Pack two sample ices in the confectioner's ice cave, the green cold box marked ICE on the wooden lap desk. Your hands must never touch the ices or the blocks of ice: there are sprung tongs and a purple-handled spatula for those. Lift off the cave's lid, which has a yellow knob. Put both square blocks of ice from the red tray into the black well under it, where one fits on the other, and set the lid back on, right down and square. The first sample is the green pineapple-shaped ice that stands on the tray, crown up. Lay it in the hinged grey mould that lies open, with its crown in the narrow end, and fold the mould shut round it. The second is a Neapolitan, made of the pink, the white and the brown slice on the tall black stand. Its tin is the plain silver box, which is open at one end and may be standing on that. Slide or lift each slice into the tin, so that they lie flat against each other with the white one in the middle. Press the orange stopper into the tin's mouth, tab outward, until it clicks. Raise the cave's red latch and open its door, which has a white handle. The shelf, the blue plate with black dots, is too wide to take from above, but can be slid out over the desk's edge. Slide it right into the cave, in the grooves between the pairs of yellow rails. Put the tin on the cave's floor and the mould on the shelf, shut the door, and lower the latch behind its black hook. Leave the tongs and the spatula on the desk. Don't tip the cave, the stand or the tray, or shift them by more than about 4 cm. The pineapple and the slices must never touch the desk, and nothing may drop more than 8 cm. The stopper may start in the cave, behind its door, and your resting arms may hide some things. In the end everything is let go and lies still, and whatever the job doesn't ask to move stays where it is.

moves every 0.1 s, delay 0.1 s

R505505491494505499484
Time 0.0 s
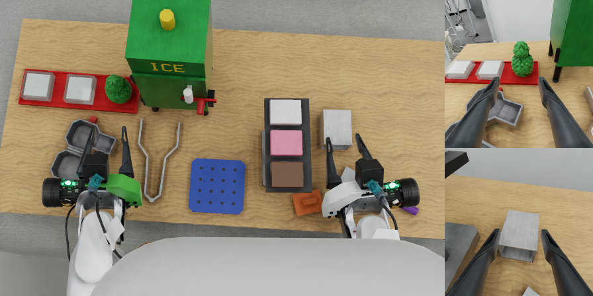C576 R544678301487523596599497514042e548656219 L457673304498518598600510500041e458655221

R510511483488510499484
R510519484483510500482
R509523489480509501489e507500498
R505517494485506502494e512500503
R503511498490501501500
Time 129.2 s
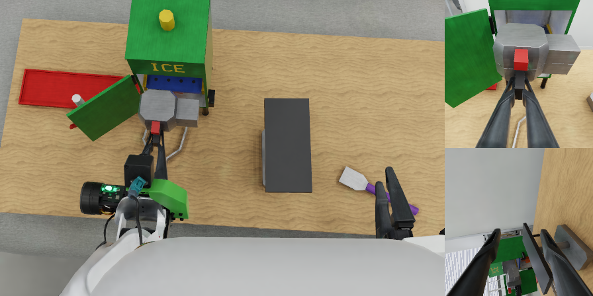C576 R552656281497526597500597474041e584638211 L477658298507525597600500493008e445652225

hold
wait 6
L500499508502500498492
L500499516505500496492
L499498522504499497492
L500499523e519504512
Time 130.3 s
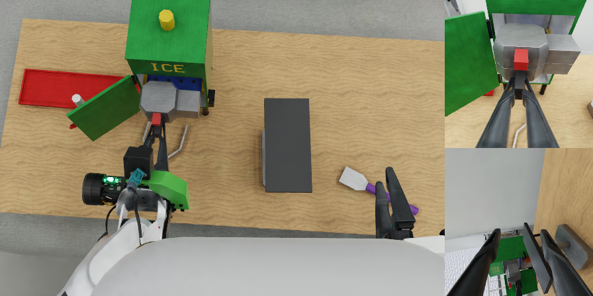C576 R551656281497525597500597475041e584637211 L477659302507522597600497493008e447652228

L501498524e520503513
L500500524
L500498525
L500497525
L500498521
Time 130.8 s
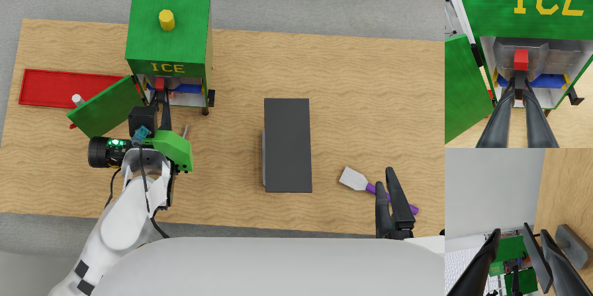C576 R551656281497525597500597475041e584637211 L478659315507522597600497493008e454652236

L500499518
L500502511
L500503506
L499503502500500500514
L499500501500500500511
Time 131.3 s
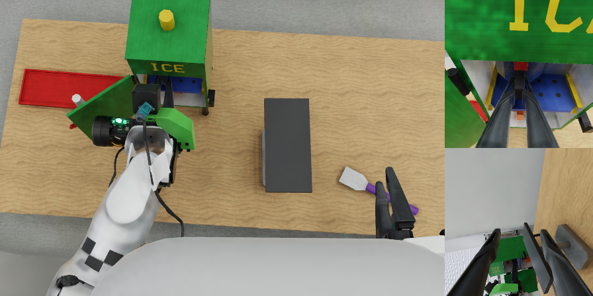C576 R551656281497525597500597475041e584637211 L478660321507522597600497493009e456651241

L499499500500500500508
hold
hold
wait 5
L499499489
L499496478
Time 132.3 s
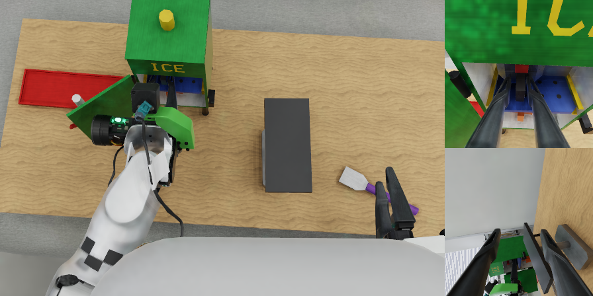C576 R551656281497525597500597475041e584637211 L478659321507521597600497493018e455651240

L492501471503504507500
L484505469506507513500
L470510466506508521491
L460512463506510527491
L454515467504512531492
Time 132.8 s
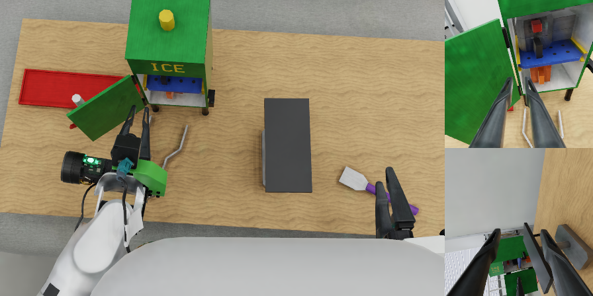C576 R551656281497525597500597475041e584637211 L468661305513514598596521484012e442650228

L452516472501513533500
L456515487500514529493
L462513500498516526500
L474509513498515518500
L484508520498515511500
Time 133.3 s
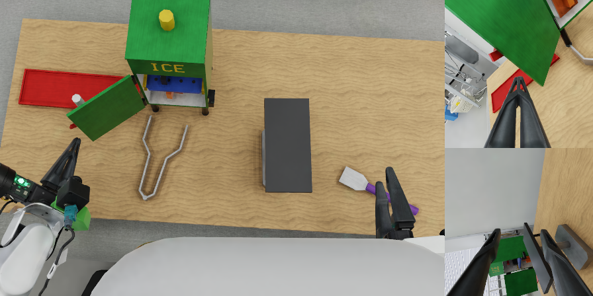C576 R551656281497525597500597475041e584637211 L447668298531523592566565462000e426639223

L497507525499510505500
L506507529500504501500
L510505523
L507502516
L504501507
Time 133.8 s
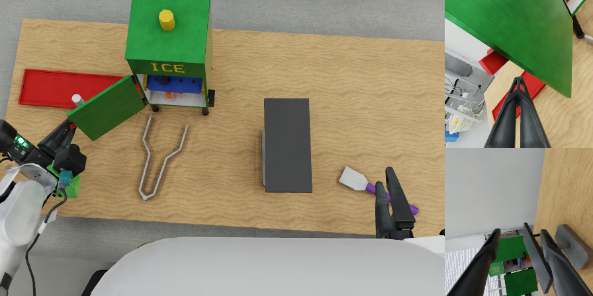C576 R551656281497525597500597475041e584637211 L446672310540527588557568453000e429640235

L502500502
hold
hold
L507501492499500497500
L513501484499499495500
L517501478497497494500
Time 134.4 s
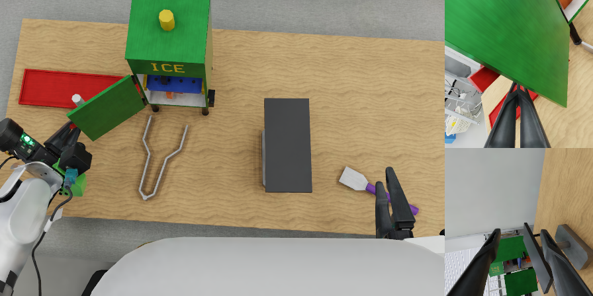C576 R551656281497525597500597475041e584637211 L449672309541526588559566453000e430641234

L520501476496497493500
L523501478496497491500
L525501480496496490500
L529500485496495489500
L530501490495495488500
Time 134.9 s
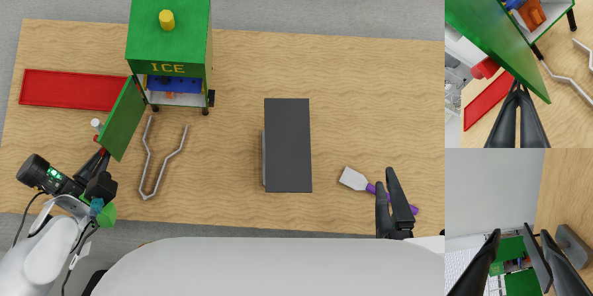C576 R551656281497525597500597475041e584637211 L460672298538526589571553454000e430644225

L532501496495495486500
L533500499495494486500
L533499506495495487500
L531499511496495487500
L528499517496494487500
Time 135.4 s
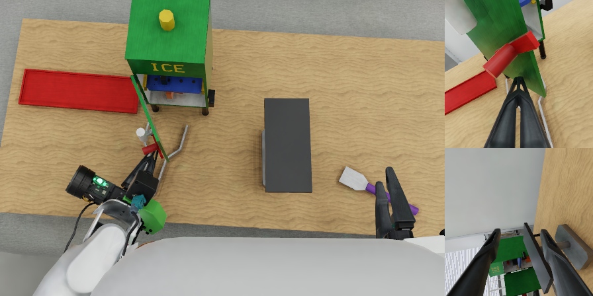C576 R551656281497525597500597475041e584637211 L476672297535526590585530458000e440650224

L526499520496495486500
L521499523497495487500
L517499524497495488500
L511498521497496491500
L507498517498497493500
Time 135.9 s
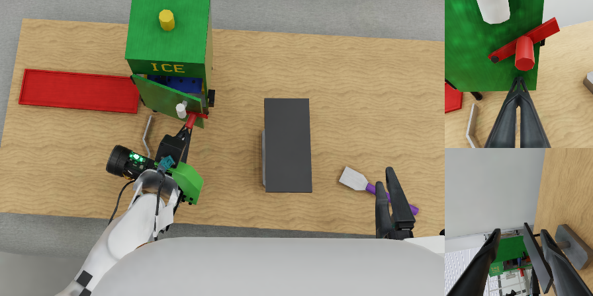C576 R551656281497525597500597475041e584637211 L488673307533526591593507465000e452653232

L503499513499498495500
L502499510500498496500
L501499505
L501499502
L499498497
